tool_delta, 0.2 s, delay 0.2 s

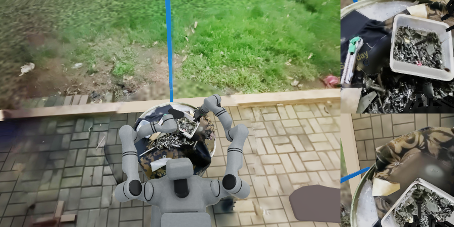R 156 1080 683, -21 95 25, 1 26 -97, 21. L 34 1085 570, 15 94 30, 92 -2 -40, 14. Camera 1204, -1 83 56, 100 2 0

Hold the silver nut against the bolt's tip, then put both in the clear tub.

R545497464500494499501 L546510519499504508486
